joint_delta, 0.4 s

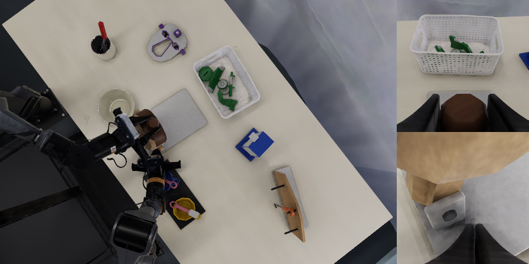R joints 38 114 -18 -21 -53 0, 229 -54 19, 42 65 -63, 84 -54 0, 0. L joints -66 92 -63 66 55 -102, 284 0 236, 86 -6 -50, -8 -100 0, 34. Camera 348 -131 1175, 3 3 -100, 80 -60 0

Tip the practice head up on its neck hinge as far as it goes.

R498505501503519500500 L469484530524505474490
